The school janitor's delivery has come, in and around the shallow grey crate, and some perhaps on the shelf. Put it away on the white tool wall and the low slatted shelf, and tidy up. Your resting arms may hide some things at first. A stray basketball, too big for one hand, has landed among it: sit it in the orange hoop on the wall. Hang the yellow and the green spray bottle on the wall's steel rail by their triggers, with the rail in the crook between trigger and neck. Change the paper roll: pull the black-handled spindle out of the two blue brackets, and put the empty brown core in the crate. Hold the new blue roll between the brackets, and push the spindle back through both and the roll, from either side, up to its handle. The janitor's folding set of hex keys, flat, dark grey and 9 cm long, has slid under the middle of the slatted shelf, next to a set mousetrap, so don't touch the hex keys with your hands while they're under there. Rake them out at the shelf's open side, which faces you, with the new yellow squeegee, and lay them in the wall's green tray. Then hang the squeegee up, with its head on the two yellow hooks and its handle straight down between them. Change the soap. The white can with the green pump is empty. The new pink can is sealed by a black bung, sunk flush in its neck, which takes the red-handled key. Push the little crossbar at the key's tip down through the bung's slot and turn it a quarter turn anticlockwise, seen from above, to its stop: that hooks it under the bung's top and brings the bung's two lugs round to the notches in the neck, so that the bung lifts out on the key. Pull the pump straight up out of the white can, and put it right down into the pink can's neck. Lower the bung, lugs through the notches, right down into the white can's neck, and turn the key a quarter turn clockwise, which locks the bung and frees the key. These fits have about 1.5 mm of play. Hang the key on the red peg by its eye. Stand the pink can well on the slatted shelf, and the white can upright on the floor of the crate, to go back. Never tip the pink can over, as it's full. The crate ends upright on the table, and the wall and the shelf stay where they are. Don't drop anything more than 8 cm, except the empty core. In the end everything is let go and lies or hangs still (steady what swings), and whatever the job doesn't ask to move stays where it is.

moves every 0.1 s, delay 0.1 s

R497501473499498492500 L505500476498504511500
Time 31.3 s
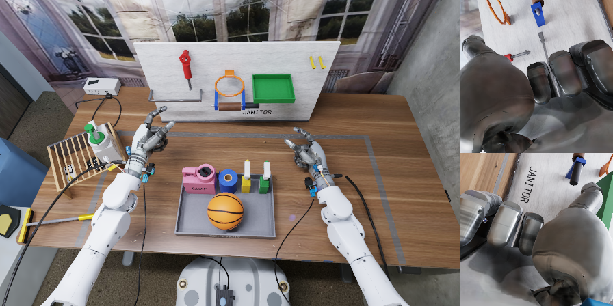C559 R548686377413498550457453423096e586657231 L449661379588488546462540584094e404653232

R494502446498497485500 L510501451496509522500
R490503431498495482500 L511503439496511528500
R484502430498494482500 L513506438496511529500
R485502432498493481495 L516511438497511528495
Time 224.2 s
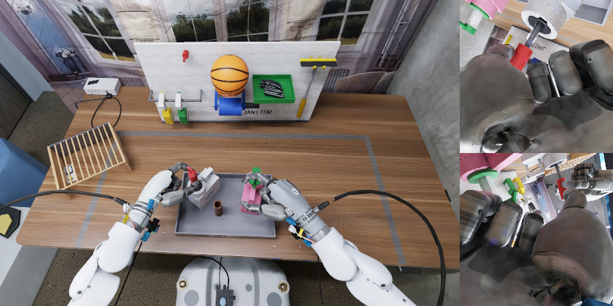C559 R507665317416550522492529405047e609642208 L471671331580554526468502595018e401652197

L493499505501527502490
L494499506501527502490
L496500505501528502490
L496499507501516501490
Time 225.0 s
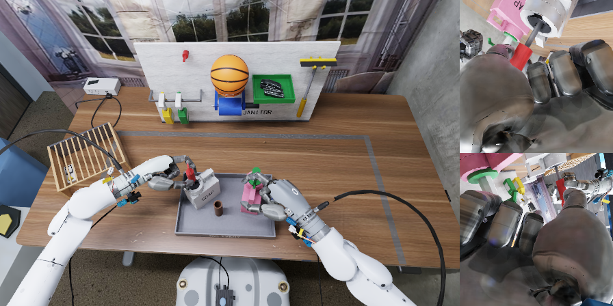C559 R507665317416550522492529405047e609642208 L469671332582556485517502599018e394647226

L502501499
hold
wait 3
L500500499500512500490
L500499499499525500490
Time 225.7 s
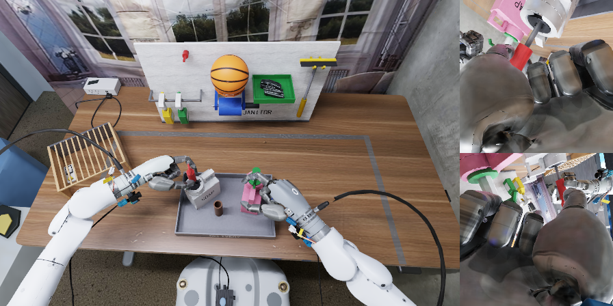C559 R507665317416550522492529405047e609642208 L470671330580556479524502597018e397646233

L498499505499529500490
L499498508500528500490
L501498510500516501490
L503498510500504501490e511487526
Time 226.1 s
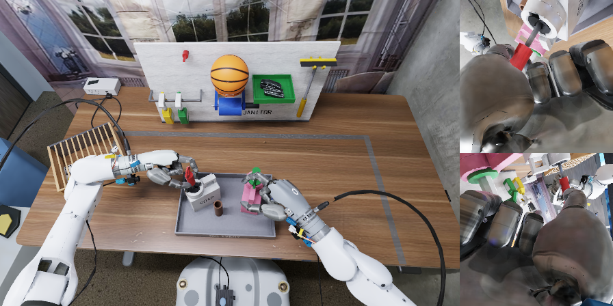C559 R507665317416550522492529405047e609642208 L469671330567555451557503582018e406642256

L501499504
hold
hold
hold
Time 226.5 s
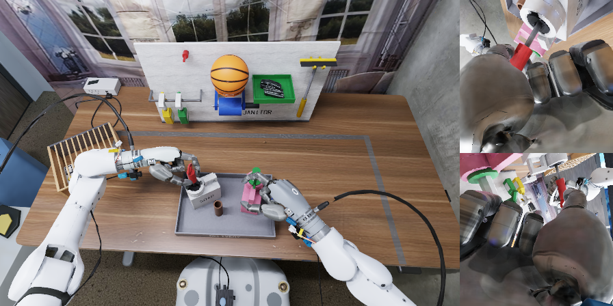C559 R507665317416550522492529405047e609642208 L469671331567555451557503582018e408639261

L500491499
L500484498501500499490
L500476498
L500471499e477487492
L500480500e482487496
